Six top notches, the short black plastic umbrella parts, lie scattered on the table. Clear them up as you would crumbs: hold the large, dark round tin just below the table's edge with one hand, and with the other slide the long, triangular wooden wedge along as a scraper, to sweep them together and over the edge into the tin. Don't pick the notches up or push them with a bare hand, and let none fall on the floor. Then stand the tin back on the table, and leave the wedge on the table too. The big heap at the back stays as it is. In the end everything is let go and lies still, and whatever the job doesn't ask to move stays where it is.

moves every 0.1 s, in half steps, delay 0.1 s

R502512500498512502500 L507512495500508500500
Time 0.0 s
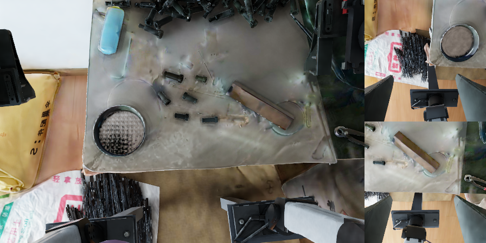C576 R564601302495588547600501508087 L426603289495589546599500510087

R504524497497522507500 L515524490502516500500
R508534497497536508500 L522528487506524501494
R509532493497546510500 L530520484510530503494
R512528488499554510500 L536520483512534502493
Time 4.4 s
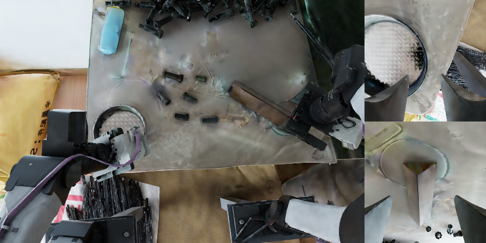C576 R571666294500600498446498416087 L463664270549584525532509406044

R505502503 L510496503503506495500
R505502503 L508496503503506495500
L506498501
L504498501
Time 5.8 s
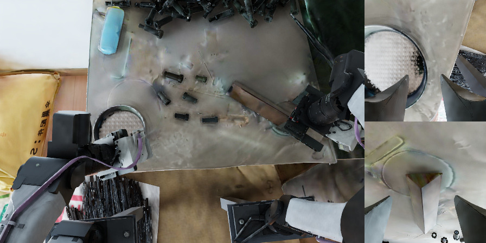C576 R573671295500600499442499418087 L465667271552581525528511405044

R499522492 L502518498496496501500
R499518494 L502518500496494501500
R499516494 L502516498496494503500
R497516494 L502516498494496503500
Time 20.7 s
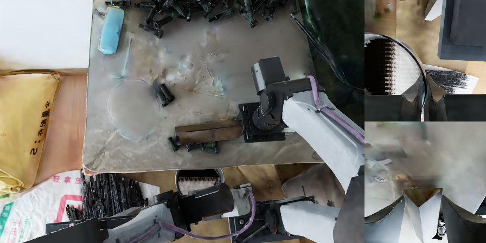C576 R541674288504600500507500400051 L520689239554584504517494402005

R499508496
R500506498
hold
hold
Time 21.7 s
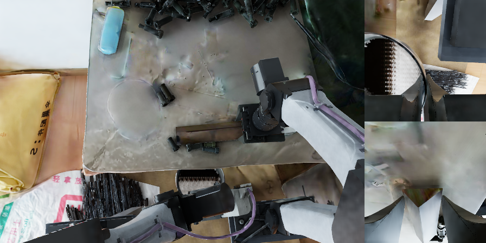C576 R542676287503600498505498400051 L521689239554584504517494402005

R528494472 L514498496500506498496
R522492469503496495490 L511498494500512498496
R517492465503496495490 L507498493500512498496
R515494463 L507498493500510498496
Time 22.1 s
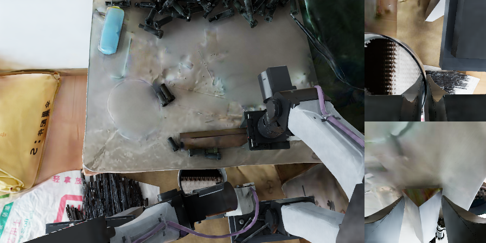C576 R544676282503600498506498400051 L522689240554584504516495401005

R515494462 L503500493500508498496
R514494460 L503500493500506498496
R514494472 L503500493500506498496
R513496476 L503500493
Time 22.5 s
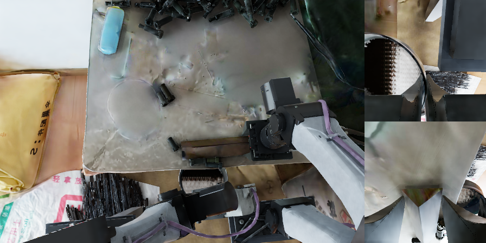C576 R545676276503600499506499400051 L522689240554584504515495401005

R513496476 L503500495
R512496474 L503500495
R512496482 L501500496
R510496484
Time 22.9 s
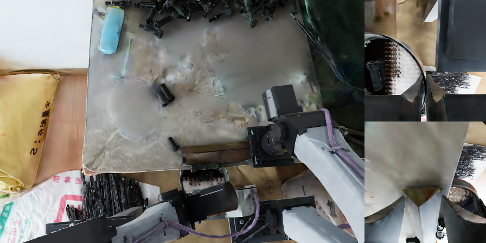C576 R545676273503600499506499400051 L523689239555584502513494401005

R512496482
R511496480
R511496480
R510496482
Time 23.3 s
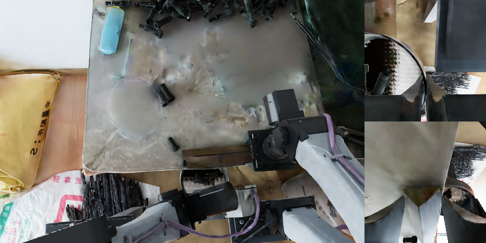C576 R546675270503600499506499400051 L523689239555583502513494401005

R510496488
R509498493
R509498495
R509498495
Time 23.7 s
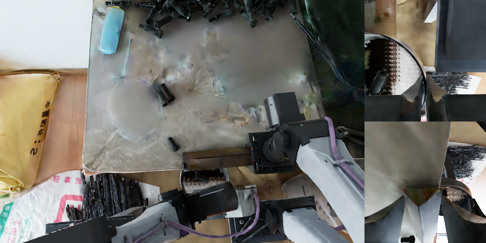C576 R546675269503600499506499400051 L523689239555583502513494401005

R507498495
R508498497
R508498497
R506498497
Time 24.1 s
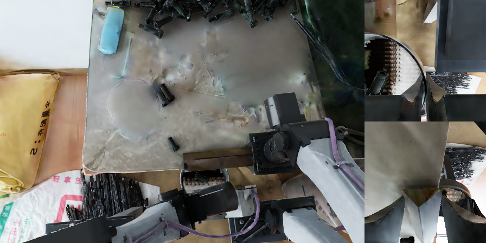C576 R547675269504600500506499400051 L523689239555583502513494401005

hold
hold
hold
hold
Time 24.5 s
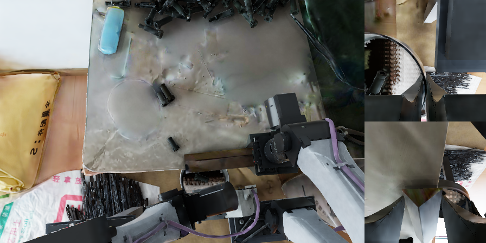C576 R547675269505600500507499400051 L523689239555583502513494401005

R499474504 L494500501
R495448511500498502490 L488500500
R483434547506496501490 L488498500
R468428583512494502490 L490496501500498500496
R467444578510494503490 L497490505
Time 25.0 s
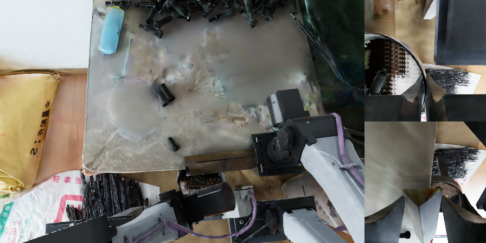C576 R546667271505600497509497400051 L520691238553585502513494401005

R460468572507496503490 L497488505
R453484578 L495488505
R446490587504498501490 L493488505
R443490593507498503490 L493488507
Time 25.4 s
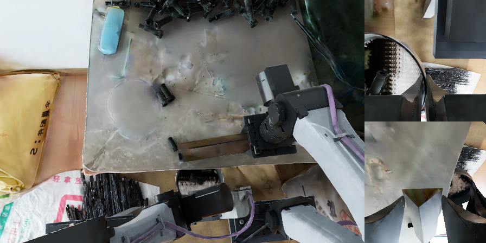C576 R541665280506600496513495401051 L519691238553585502513494401005

R442490599507500503490 L495486507
R441492597507500503490 L495486507
R439494596507500503490 L495488507501498496496
R439494594507498503490 L493490507
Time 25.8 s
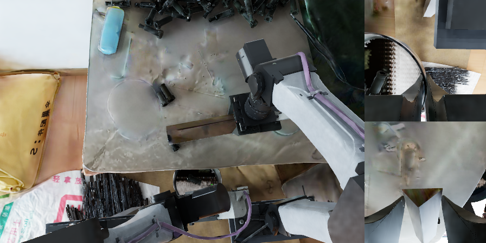C576 R533665293506600496515495401051 L517690238553585502514494401005

R439494594507498503490 L493490507
R438494592507498503490 L495488507
R440494587505498503490 L497486507501498496496
R440496587 L497486507
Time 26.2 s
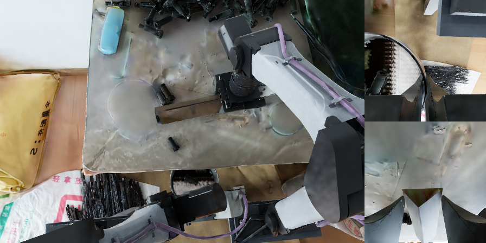C576 R525665307506600498518497402051 L516691238553585502514494401005

R438498588505498503490 L495488507
R438500586505496503490 L493490507
R436500586505496503490 L491490505501498496496
R436500586505496503490 L493490505
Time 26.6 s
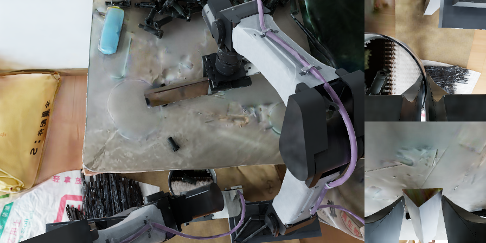C576 R518666320506600498520497402051 L514690238553585503515494401005

R436500586505496503490 L495490505
R435500584505496503490 L495490507501498496496
R435502584505496503490 L495488507
R435504584505496503490 L495488507
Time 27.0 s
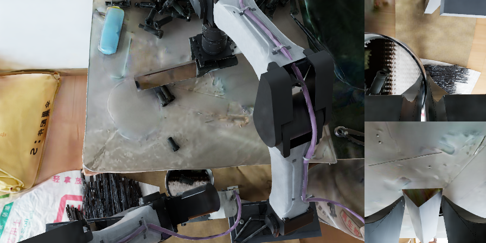C576 R510666333506600498522496403051 L512690238553585503516494401005

R436506578505494503490 L495488507
R451508554505496503490 L497490507
R462524534507496505490 L495492505500498498496
R469534521507496503490 L492492503
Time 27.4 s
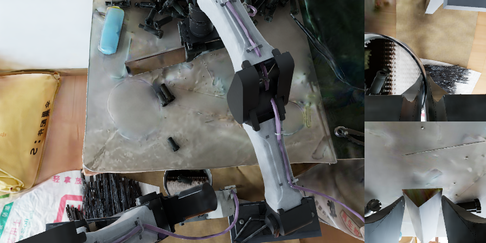C576 R505667342507600497523496403051 L511690238553585504516494402005

R474528514505496503490 L492492503
R482536499 L492492503
R487536492 L492492503
R493528479 L492492503
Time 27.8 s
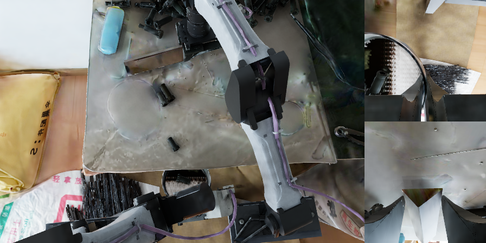C576 R504675343507600497524496403051 L510690238553584504517494402005

R490492485 L494492503
R492488487 L494494503
R492490487 L492494503500498498496
R492492485 L492494503
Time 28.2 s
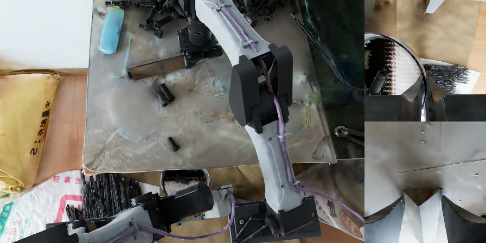C576 R505676340506600498524497403051 L509690238553584504517494402005

R493494483 L494492503
R492496485 L497492505
R492496489 L497492505
R489496494 L499494504
